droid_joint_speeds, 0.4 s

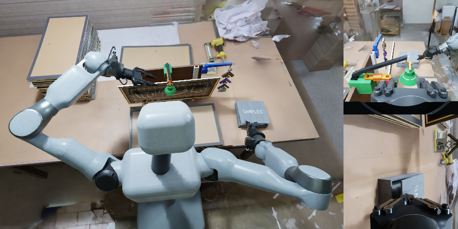R joints -14 -38 -72 121 0 1 17, 322 -551 74, 82 -9 -57, 56 -7 82, 0. L joints 99 44 -84 -97 -95 20 55, 428 1 425, 0 -86 -50, -100 0 0, 41. Camera -193 -37 1215, 47 -3 -88, -9 -100 -1

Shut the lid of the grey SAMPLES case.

[0.00, 0.04, -0.05, -0.03, -0.02, -0.02, 0.04, 1.00, 0.00, 0.00, 0.00, 0.00, 0.00, 0.00, 0.00, 0.54]
